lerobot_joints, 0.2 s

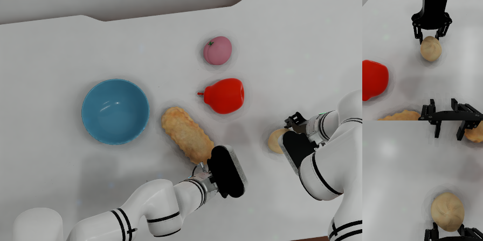R joints 73 107 -94 46 -84 -45 2, 375 -283 34, 15 14 -98, 88 43 19, 39. L joints -54 -128 153 55 -30 -34 -11, 305 -127 41, 28 -44 -85, -94 -31 -15, 36. Camera 148 -3 1253, 23 -2 -97, -10 -99 0
{"right_j1.pos": 72.8, "right_j2.pos": 107.5, "right_j3.pos": -94.0, "right_j4.pos": 46.0, "right_j5.pos": -84.1, "right_j6.pos": -45.1, "right_j7.pos": 2.4, "right_grip.pos": 63, "left_j1.pos": -53.7, "left_j2.pos": -127.9, "left_j3.pos": 153.2, "left_j4.pos": 54.7, "left_j5.pos": -30.5, "left_j6.pos": -33.5, "left_j7.pos": -11.1, "left_grip.pos": 58}

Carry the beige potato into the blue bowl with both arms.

{"right_j1.pos": 73.8, "right_j2.pos": 108.1, "right_j3.pos": -93.6, "right_j4.pos": 47.1, "right_j5.pos": -84.3, "right_j6.pos": -45.9, "right_j7.pos": 3.0, "right_grip.pos": 65, "left_j1.pos": -55.9, "left_j2.pos": -128.6, "left_j3.pos": 154.8, "left_j4.pos": 52.3, "left_j5.pos": -32.8, "left_j6.pos": -32.6, "left_j7.pos": -13.4, "left_grip.pos": 57}
